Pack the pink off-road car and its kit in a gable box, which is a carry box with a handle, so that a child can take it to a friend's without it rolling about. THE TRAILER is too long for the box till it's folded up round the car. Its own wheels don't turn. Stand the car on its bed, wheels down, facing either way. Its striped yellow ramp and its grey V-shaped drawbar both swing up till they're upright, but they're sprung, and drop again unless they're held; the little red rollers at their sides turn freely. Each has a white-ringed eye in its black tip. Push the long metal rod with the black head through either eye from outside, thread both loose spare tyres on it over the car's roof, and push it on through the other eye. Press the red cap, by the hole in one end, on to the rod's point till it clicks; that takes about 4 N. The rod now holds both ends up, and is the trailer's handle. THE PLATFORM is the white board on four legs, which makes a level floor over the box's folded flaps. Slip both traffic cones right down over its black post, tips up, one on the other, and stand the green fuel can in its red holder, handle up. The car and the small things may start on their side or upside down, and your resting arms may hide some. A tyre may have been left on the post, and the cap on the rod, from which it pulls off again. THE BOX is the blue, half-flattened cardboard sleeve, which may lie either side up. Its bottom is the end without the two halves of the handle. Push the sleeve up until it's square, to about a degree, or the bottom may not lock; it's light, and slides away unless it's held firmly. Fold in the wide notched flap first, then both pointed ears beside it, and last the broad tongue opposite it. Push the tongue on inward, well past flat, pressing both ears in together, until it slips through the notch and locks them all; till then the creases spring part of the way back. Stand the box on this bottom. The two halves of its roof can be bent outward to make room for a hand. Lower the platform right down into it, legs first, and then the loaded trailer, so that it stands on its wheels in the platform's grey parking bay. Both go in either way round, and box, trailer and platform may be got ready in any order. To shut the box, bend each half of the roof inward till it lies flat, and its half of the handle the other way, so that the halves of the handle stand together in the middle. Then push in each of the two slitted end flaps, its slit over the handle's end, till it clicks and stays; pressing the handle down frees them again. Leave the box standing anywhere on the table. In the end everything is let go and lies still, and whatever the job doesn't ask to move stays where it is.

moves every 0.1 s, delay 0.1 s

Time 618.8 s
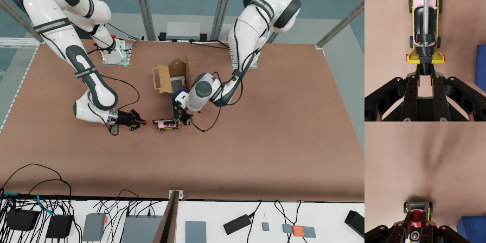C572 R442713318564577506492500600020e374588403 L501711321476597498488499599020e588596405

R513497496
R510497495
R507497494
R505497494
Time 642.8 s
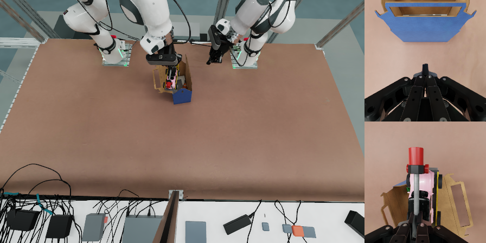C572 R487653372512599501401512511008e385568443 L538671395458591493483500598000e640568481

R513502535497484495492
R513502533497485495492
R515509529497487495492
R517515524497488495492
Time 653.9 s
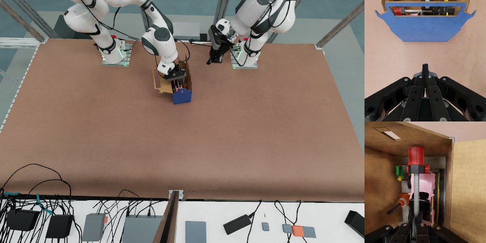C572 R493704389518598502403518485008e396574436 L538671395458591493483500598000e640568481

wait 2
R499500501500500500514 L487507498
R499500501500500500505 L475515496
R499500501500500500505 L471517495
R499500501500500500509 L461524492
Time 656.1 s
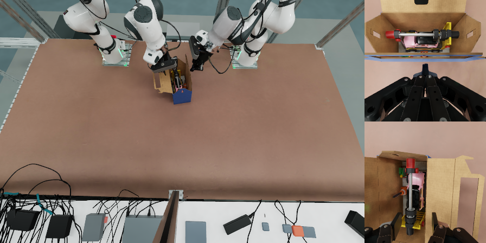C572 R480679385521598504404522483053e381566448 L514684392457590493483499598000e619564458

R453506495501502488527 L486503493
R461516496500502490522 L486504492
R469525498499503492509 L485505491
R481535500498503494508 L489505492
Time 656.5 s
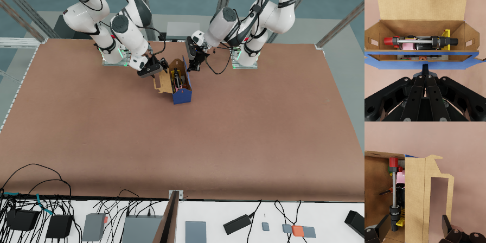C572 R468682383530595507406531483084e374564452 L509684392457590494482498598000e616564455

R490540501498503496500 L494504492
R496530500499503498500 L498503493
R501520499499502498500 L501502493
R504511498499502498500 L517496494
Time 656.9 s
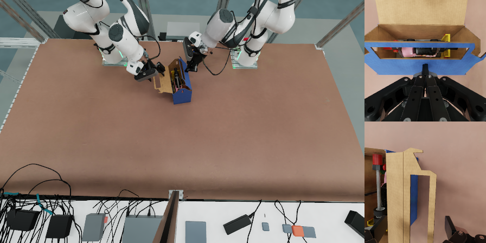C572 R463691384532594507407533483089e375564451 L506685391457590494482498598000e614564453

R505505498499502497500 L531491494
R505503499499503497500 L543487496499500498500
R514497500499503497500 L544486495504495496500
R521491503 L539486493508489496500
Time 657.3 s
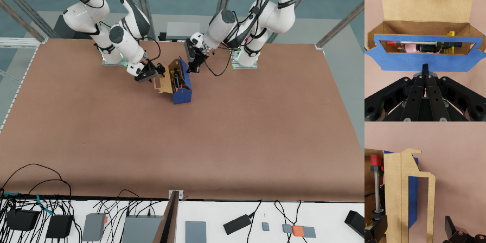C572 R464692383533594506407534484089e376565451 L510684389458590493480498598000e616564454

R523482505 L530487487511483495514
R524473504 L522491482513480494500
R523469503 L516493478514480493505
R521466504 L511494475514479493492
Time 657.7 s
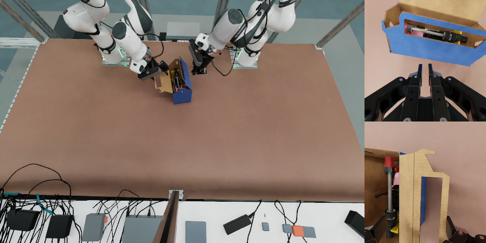C572 R470688384536593505408536483089e376565451 L518681385462592497463488592014e619564457

R521466505 L508496473514479492495
R521467506501501503500 L506499472514479492500
R523470507501501503500 L505501471514479492500
R524474507501501503500 L504501471514479491500
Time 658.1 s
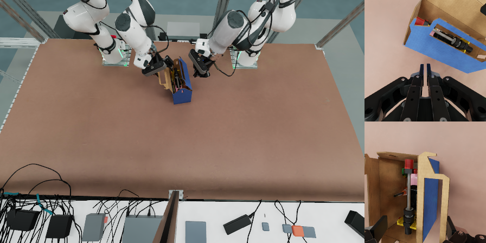C572 R478680385537593505409537484089e376564452 L520679378468595501442479579008e617564453

R526478506501502503500 L505501470513479491500
R528483506501502503500 L505500470513479490500
R531489505501502504500 L506499470513479490506
R534494504501502504500 L506499470512478490506
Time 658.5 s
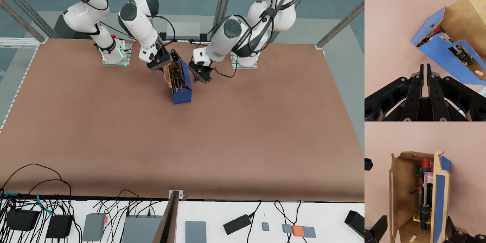C572 R485673387537593505409538483089e377564453 L520679371473596506426475562008e614565445

R536500503501502504500 L507499470512478489507
R537504502501502503500 L507499470511478489500
R534507500501501503500 L507498471511479488500
R531509499501502503500 L507498470510479488500
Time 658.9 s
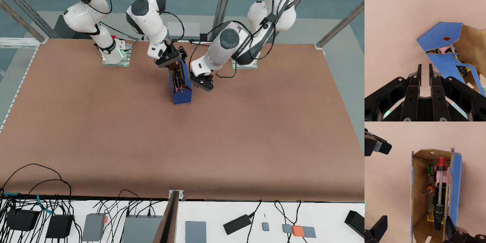C572 R496671390537593505409537483089e381566449 L521679363480597513410476536016e610568436

R528509498500502503500 L507498470510479488500
R527509497500502503500 L507498470509478487500
R520506496499502502500 L507498470509478487506
R513504495499503502500 L506498470509478486506
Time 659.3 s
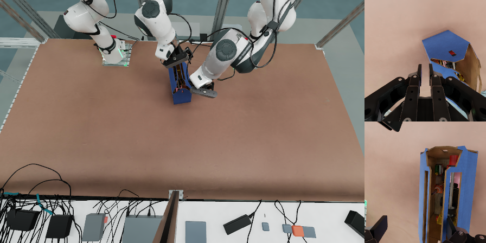C572 R503674392535593507408536483089e386568445 L523678355486597519402484511016e607571427

R508501494499503501500 L506498470508479486508
R505500494499503501500 L506498470507479486500
R497497493497503508500 L504498478505486489500
R491495492496503514500 L503499486503493492500
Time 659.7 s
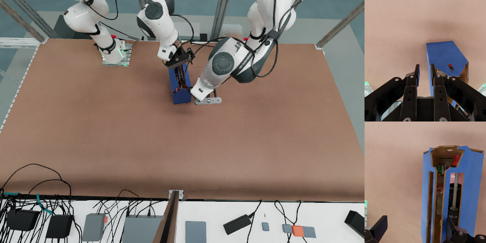C572 R505674391535594507408535483089e388569444 L524677347492597524401495487024e604576419

R492496495498502513500 L503499493501498495500
R490496496499502514500 L504498497500500496500
R488498494498501515500 L506497499500501496500
R486499493498502515500 L507496499500501496500
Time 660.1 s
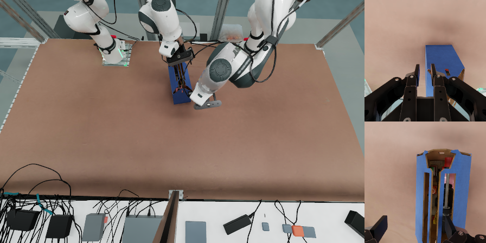C572 R503673391524597503404524483089e389569443 L523678345493596526402498482024e602579416

R491499494499502511500 L505497499500501497500
R491499494499502511500 L503498499
R489499493498502512500
R487499493498502513500
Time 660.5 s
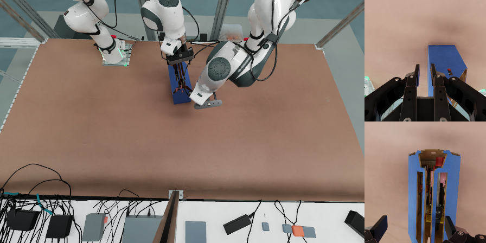C572 R500672391514599502402514483089e391570442 L524677345496596526402500483024e601579416

R488498493498502513500
R490498493498502510500
R493499493499502507500
R495500493499502505500
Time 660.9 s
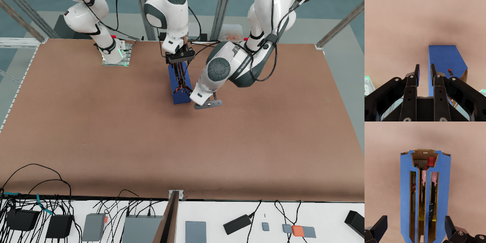C572 R498671390505600501402505482089e392571441 L525677345496596526401501483024e601579416

R494501494499502505500
R495500494499502504500
R495500495499502504500
R497500496499502503500
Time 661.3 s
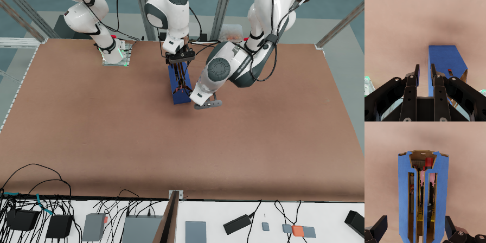C572 R497671389503600500401503483089e393571441 L525677345496596526401501483024e601579416

R498500497
hold
hold
hold
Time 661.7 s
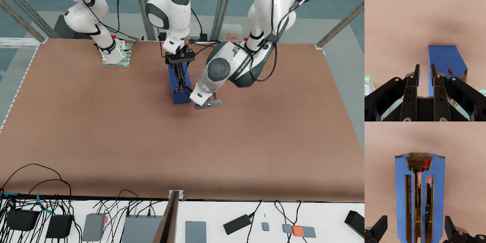C572 R497671389501600500401500484089e394571440 L525677345496596526401501483024e601579416

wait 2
R500512501
R501524501
R501534501
R501540501
R501531500
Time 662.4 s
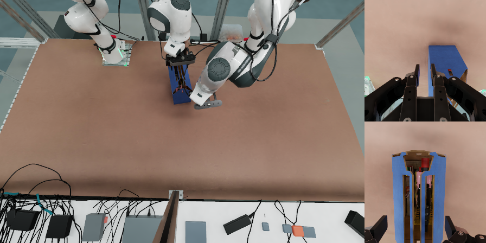C572 R497677389499600500401499484089e395573439 L525677345496596526402501483024e601579416

R500521500499500498481
R500512500499500498481
R500508500498500497462
R499508500498500497477
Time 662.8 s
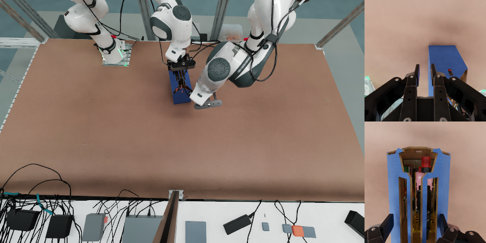C572 R497683389498600501401499484072e398574437 L525677345496596526401501483024e601579416

R499512501498500497468
R498515501499500498483
R498518501499500498474
R499519501499500498486
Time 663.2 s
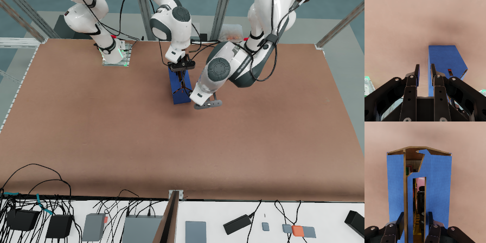C572 R497685389499600501401499484039e398574437 L525677345496596526401501483024e601579416

R499517501499500498487
R499515501499500498493
R499514500499500498495
R499513500499500498495
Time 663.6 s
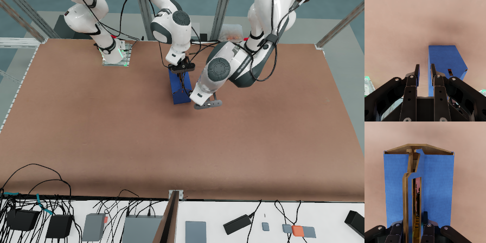C572 R497689389499600501401499484023e399575436 L525677345496596526401501483024e601579416

R498514500499500498494
R498514501499500498494
R498514501499500498494
R498511501
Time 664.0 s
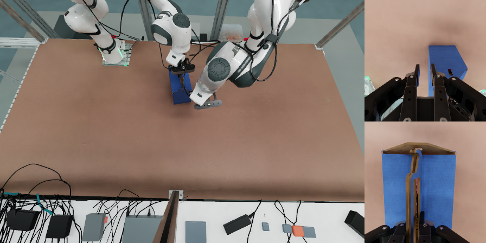C572 R497691389499600501401499484014e400576436 L525677345496596526401501483024e601579416

R498508501
R498507501
R498506501
R498506501498500498486
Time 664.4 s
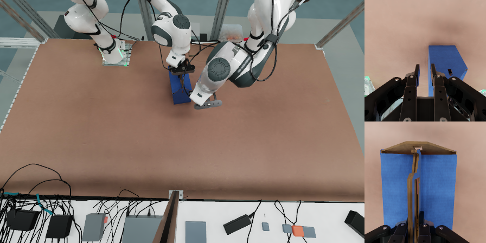C572 R497692389499600501401499484014e400576435 L525677345496596526401501483024e601579416

R498505501499500499486
R497503501499500499486
R500498500499500499494
R499496500500500500494
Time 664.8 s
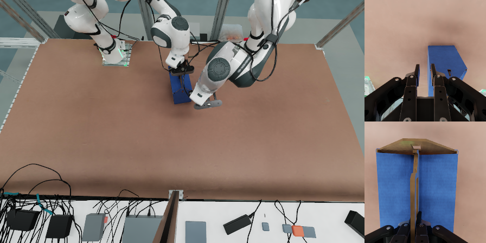C572 R497694389500600500401500484006e400576435 L525677345496596526401501483024e601579416

R499495500500500500494
R499495500
R499495500
R499495500
R498496500
R498496500
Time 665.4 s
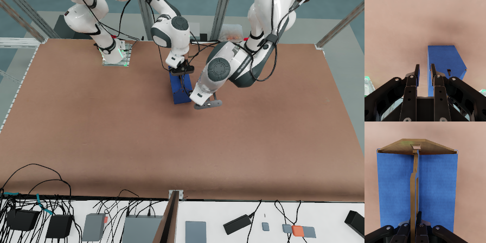C572 R497694389501600500401501484006e400576435 L525677345496596526401501483024e601579416

R498497500
R498497500
R498498500
R499498500
R499498500
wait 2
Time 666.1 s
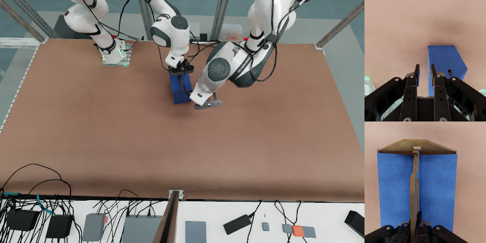C572 R497694389501600499401500484006e399576436 L525677345496596526401501483024e601579416

hold
hold
hold
R501500500500500500514
R501500500500500500506
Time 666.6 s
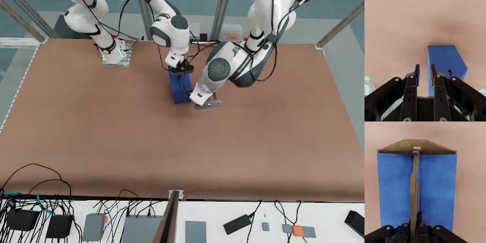C572 R496693389500600500401500484006e399575436 L525677345496596526401501483024e601579416

R501500500500500500506
hold
R500504501
R500507502
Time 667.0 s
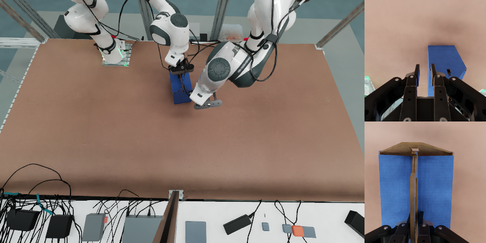C572 R497692388501600499401501484012e399575436 L525677345496596526401501483024e601579416

R500507502
R500507502
R500507502
R501506501
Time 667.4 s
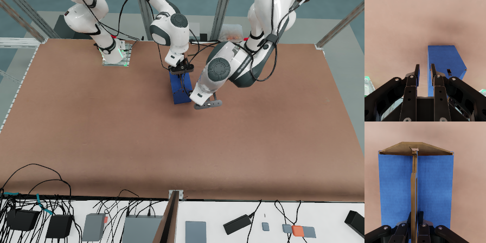C572 R496692388501600499401501484012e399575436 L525677345496596526401501483024e601579416

R501505501
R501503501
R502502500500500500512
R502501500500500499512
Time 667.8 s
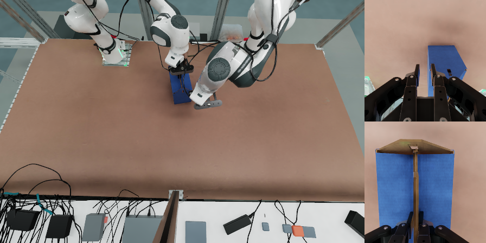C572 R496693389500600500401500484012e399575436 L525677345496596526401501483024e601579416

R502501500500500499512
R502499500
R503498499
R503498499
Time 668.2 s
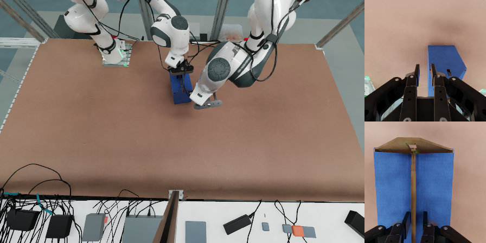C572 R496694389500600500401500484024e399576436 L525677345496596526401501483024e601579416

R503498499
R503498499
R502498499
R501498499
hold
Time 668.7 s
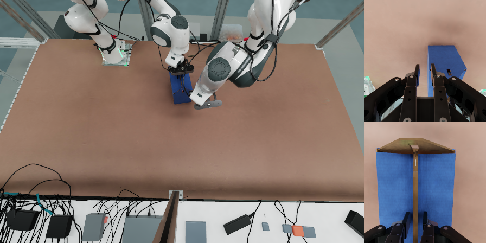C572 R497694389500600500401500484024e399576436 L525677345496596526401501483024e601579416

R500484500
R499469500
R498456506499500500500
R494448513498500501500
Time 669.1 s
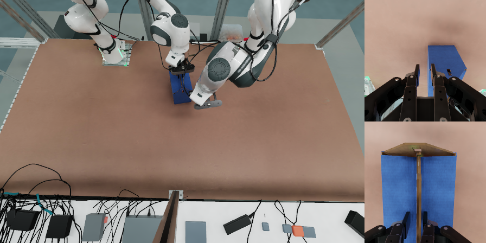C572 R498691388502600499401502484024e399575436 L525677345496596526401501483024e601579416

R491450519
R488464531496501501500 L488500505
R486480541494501500500 L477501510
R482493549491501501500 L466501515
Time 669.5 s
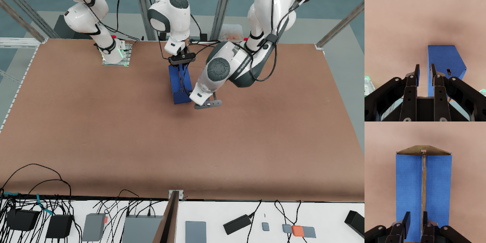C572 R499678393503600496401502483024e394571442 L524677345496596526401500483024e601579416

R482499541491501501500 L467502512
R481500539489501500500 L462503511
R481499537489500499500 L458504509499497499500
R481498539488500499500 L454504508499497499500
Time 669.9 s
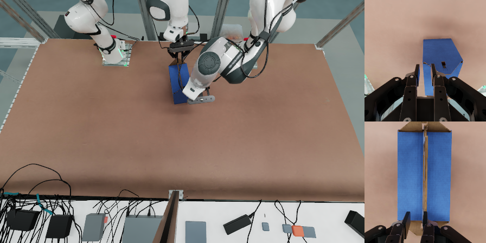C572 R497678407503599489401501484024e389568449 L517677351496596527401500486024e599580417

R483497532489500499500 L459504504499497499500
R484501528490500499500 L467511501499496499500
R485505522491500499500 L475515498499496499500
R487508518492500499500 L480518496499496499500
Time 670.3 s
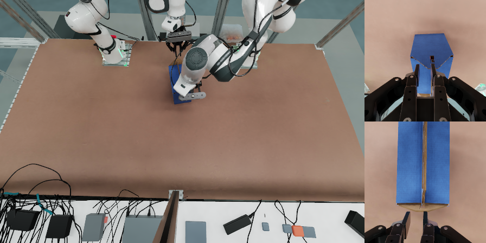C572 R494678418504598481401501484024e385566454 L508678356496596527401500486024e595582416

R489508514493500499500 L483516496499497499500
R491508507494500499500 L485515496499497499500
R492507500496500499500 L487513496499497499500
R493507497496500499500 L488512495498497499500
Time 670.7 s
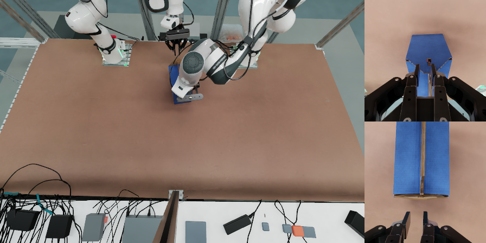C572 R493682423504597477401500484024e384566456 L506682356496596527401500486024e594583415

R495506495497500499500 L489512495498496499500
R495507495497501499500 L490512496498497499500
R496508494 L491512497498497498500
R497509494 L492513497498497498500
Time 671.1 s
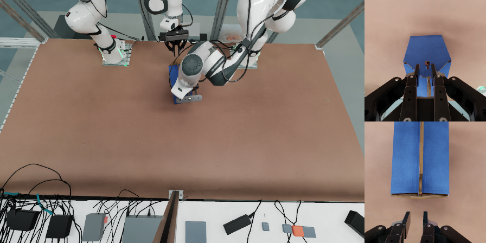C572 R492685423505597476401501484024e384566456 L505684356496596527401499486024e593584414

R498507494 L493511497498497498500
R499506494 L494509497498497498500
R499504493 L494507497498497498500
R499503493 L494505496498497498500
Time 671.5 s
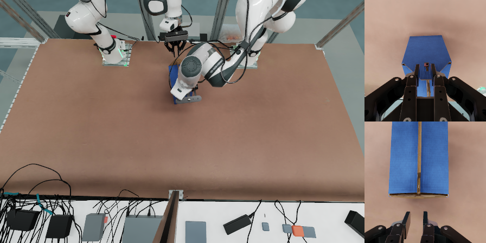C572 R491686423505597476401501484024e384566456 L504686356496596528401500486024e593585414

R499503493 L494505496498497498500
R499503493 L494505496498497498500
R499503495 L495505496498497499500
R500502497 L497504496
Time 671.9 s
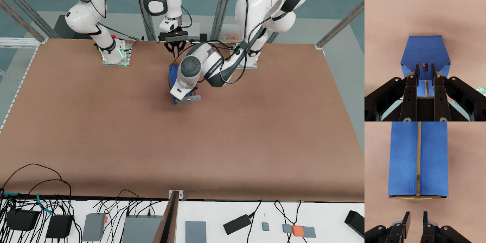C572 R491686422505597475401501484024e384566456 L503687356495596527401500484024e592585414

L499502495
L501500496
L501498496
L500498498
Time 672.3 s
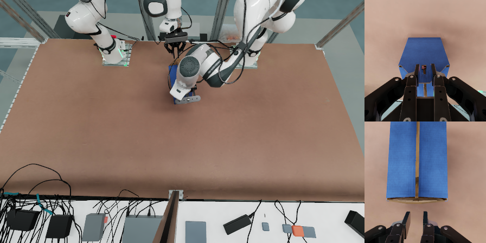C572 R491687421505596474401501484024e385566455 L503688356496597526401500483024e592585414

hold
hold
hold
hold
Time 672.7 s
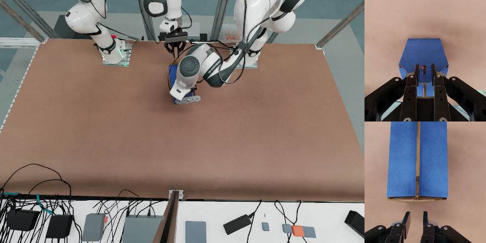C572 R491687422505596474401501484024e385566456 L503687355496597525402500483024e592585414

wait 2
R502501495 L501501506
R504502490 L501503511
R505504485 L500504517
R507505483 L501505521
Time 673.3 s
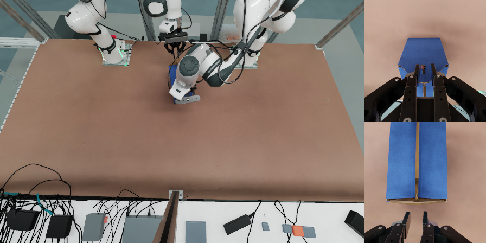C572 R491687420505596474401501485024e385566455 L502687356496597526401500483024e591585414

R507506483 L501505522
R508507483 L502505521
R507507484 L503504520
R507507484 L504502520
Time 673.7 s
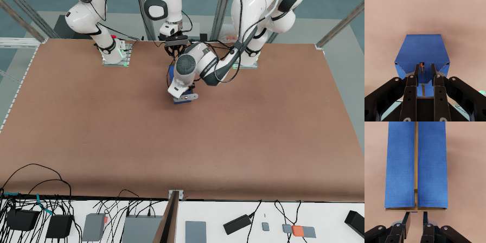C572 R492688417505596473401501486024e386566454 L501690360497597526401501484024e591585415

R505505486 L504502520
R505504489 L504502520
R504503492 L504502519
R504501494 L504502518
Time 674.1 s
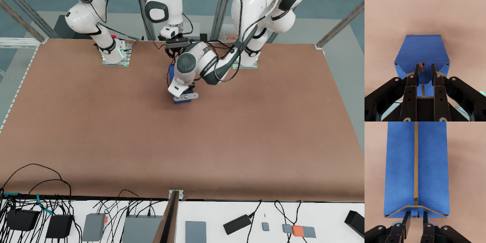C572 R492689414505596473401501486024e388567452 L501690360496597525401501483024e591585415

R503501495 L504501517
R503500495 L505501516
R501496503 L507497507
R500491511 L508493498
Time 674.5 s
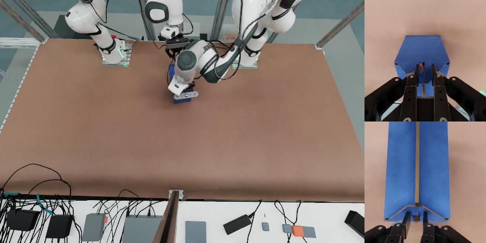C572 R493689414505596473401501485024e388567452 L501690362496597524401500483024e592583417

R497487519 L506487485
R495483526 L506483475
R491470527 L519476468
R488457526 L530470463
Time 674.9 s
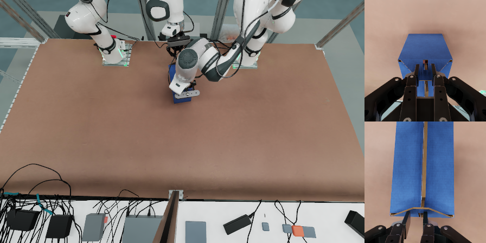C572 R495688417507596473402502483024e387567453 L503687361497597524402501483024e593582417

R486446525 L539466461
R485442525 L544463462502502501500
R486456521 L537468468502503502500
R486473518 L527475476502503502500
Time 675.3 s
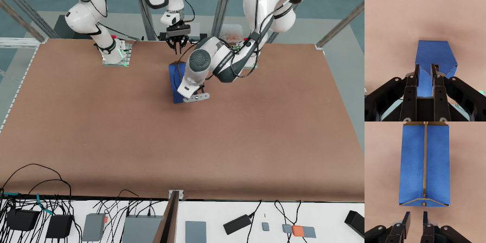C572 R495675421507596472401502484024e382565457 L514679352497597524402502480024e597580417

R487489515503500502500 L517483482502503502500
R488497514503500503500 L511489486502503502500
R489499513503500503500 L509491487502503502500
R489499513503501502500 L509492487502503502500
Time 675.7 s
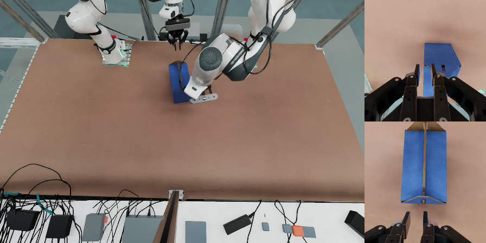C572 R494671422507596472401502484024e379564460 L519674349497597524402502480024e600578418

R492497512503500501500 L510491486503503502500
R493496508 L510490486503503502500
R494496504 L510490485502503502500
R495497501 L507491486502503503500
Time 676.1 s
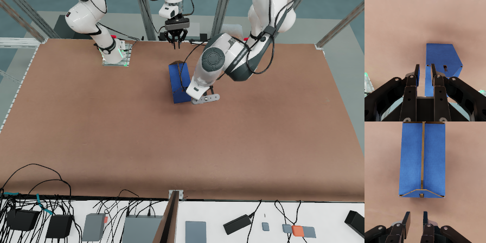C572 R492670425505597475401501484024e379564460 L521673348498597524402503480024e600578418

R496500500 L505492488502503503500
R498501500 L504494490502503502500
L503495491502503502500
L502495491502503502500
